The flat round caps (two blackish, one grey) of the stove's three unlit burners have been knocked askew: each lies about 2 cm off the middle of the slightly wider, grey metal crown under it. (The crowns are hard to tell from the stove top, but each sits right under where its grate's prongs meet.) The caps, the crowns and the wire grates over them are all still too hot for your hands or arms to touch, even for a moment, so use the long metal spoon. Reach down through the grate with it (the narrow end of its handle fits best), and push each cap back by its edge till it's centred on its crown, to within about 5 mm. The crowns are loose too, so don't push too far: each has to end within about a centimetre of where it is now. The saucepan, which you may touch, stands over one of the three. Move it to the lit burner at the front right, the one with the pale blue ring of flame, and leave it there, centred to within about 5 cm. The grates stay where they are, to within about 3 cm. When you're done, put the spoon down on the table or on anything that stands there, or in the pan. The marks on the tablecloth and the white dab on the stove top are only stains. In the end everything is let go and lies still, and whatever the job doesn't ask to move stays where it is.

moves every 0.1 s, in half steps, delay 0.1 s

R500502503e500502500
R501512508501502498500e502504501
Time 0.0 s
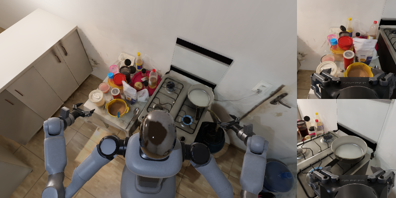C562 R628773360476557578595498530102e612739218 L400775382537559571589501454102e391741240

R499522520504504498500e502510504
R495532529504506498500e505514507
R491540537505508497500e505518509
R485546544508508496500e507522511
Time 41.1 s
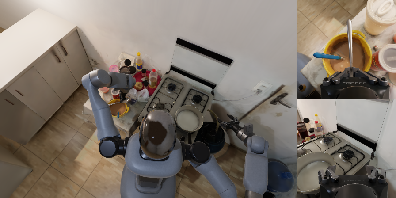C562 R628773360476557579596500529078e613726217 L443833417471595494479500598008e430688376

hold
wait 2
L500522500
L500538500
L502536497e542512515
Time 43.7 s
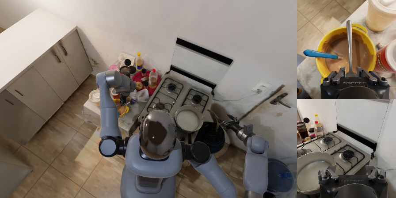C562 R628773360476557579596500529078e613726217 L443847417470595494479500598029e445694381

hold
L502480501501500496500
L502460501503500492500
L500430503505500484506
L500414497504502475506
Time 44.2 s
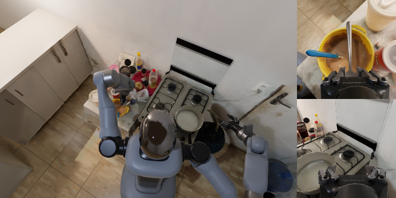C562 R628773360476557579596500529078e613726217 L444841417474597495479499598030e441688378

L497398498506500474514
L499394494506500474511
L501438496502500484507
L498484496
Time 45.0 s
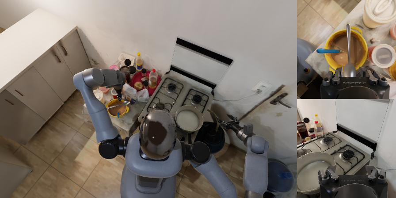C562 R628773360476557579596500529078e613726217 L444820418493600499479500598044e427672366

hold
hold
hold
hold
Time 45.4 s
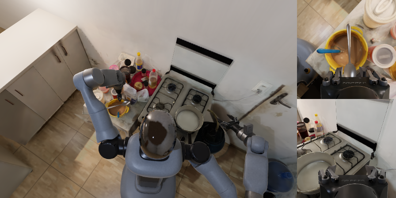C562 R628773360476557579596500529078e613726217 L444821417493600499479500598044e427672366

hold
hold
hold
hold
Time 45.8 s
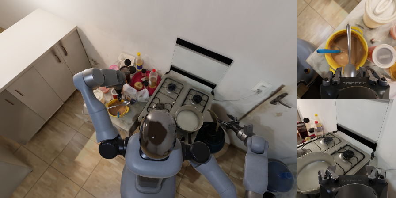C562 R628773360476557579596500529078e613726217 L444821417493600499479500598044e427672366

hold
hold
hold
hold
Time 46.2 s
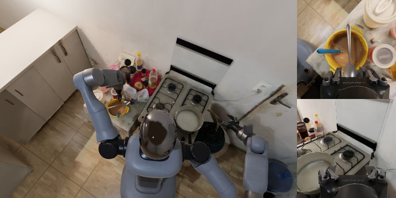C562 R628773360476557579596500529078e613726217 L444821417493600499479500598044e427672366

done
